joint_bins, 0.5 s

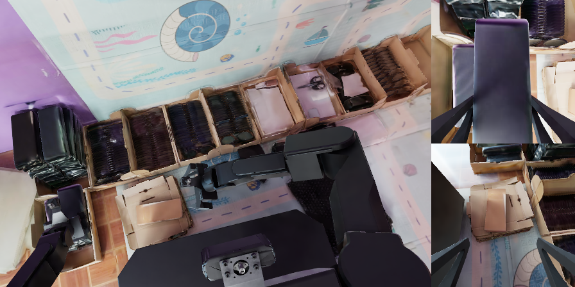R joints -52 21 104 -84 -49 8 17, 332 62 185, 5 71 -70, 100 -6 1, 99. L joints 6 -62 -49 86 73 19 -18, 339 449 146, 51 2 -86, 5 -100 0, 73. Camera 96 30 1182, 35 -9 -93, -24 -97 0

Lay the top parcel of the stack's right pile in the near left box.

128 128 128 128 128 128 128 255 128 133 127 120 126 125 130 81
